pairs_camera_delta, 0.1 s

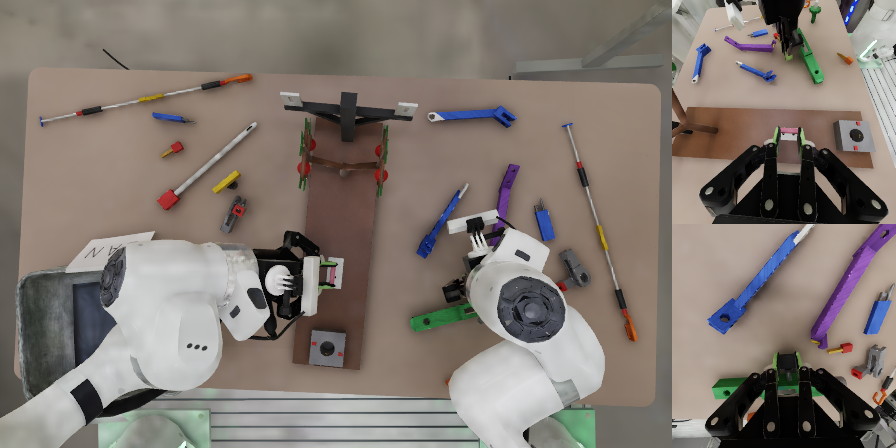R 254 98 823, 13 1 99, 94 -32 -12, 30. L -17 85 762, 70 8 71, -10 99 -1, 31. Camera 852, -2 -2 -100

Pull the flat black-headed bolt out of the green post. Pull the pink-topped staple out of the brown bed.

R: position x=+2 y=-1 z=-3 rotation rx=+0.1 ry=+0.2 rz=+0.0 grip=-30 | L: position x=+3 y=-1 z=-4 rotation rx=-0.2 ry=+0.4 rz=+0.0 grip=-31
